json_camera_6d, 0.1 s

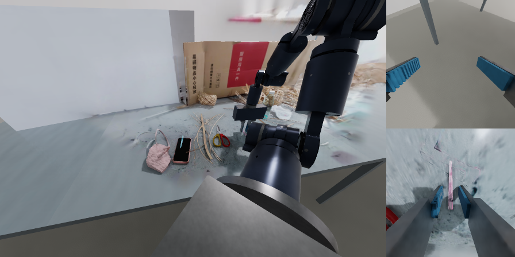R 308 8 747, 2 79 61, 100 -7 5, 25. L -652 677 382, -59 27 76, 59 -50 63, 92. Base. Head -55 38. Camera 486, -2 -79 -61
{"right": {"position": [0.308, 0.008, 0.747], "rotation": [-0.083, -0.605, 0.792, 0.996, -0.068, 0.052], "gripper": 0.025}, "left": {"position": [-0.652, 0.677, 0.382], "rotation": [-0.551, -0.823, -0.140, 0.588, -0.501, 0.635], "gripper": 0.092}, "base": [0.000, 0.000, 0.000], "head": [-0.958, 0.662]}

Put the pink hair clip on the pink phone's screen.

{"right": {"position": [0.308, 0.008, 0.748], "rotation": [-0.083, -0.605, 0.792, 0.996, -0.068, 0.052], "gripper": 0.025}, "left": {"position": [-0.652, 0.677, 0.382], "rotation": [-0.551, -0.823, -0.139, 0.589, -0.501, 0.634], "gripper": 0.092}, "base": [0.000, 0.000, 0.000], "head": [-0.957, 0.662]}
